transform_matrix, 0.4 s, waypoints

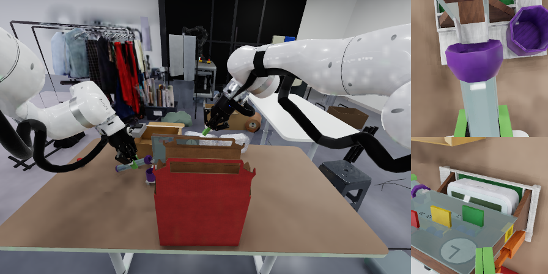R 613 -5 200, -13 55 -82, 3 -83 -56, 0. L 573 282 56, 0 -38 -93, -100 -1 0, 27. Camera -19 17 532, 87 -3 -49, -1 -100 6
right matrix: 0.991 0.029 -0.129 0.613 0.096 -0.827 0.554 -0.005 -0.090 -0.561 -0.823 0.200; gripper: 0.000
left matrix: 0.006 -1.000 0.002 0.573 -0.927 -0.007 -0.375 0.282 0.375 0.000 -0.927 0.056; gripper: 0.027

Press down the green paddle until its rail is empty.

right matrix: 0.994 -0.002 -0.113 0.606 0.063 -0.817 0.573 0.045 -0.093 -0.576 -0.812 0.165
left matrix: 0.007 -1.000 0.002 0.573 -0.927 -0.007 -0.375 0.282 0.375 0.000 -0.927 0.056; gripper: 0.000
